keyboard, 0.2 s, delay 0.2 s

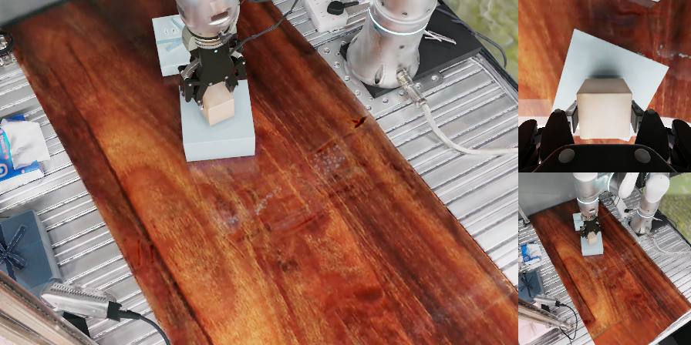R -68 873 604, 0 100 0, 88 0 47, 57. Camera 998, 2 89 45, 100 -2 0

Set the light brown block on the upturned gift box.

> r1 z28
